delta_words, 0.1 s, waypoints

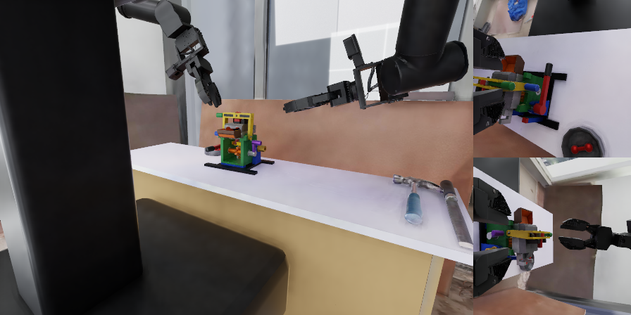R 153 34 713, -83 27 49, 51 3 86, 35. L -80 24 839, 36 85 -38, 45 20 87, 28. Camera 231, 0 25 97, 100 0 0

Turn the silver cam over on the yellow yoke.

R right 6 down 1 near 5 tipaway 0 open 1 L down 1 near 1 tipaway 1 tipright 1 open 1
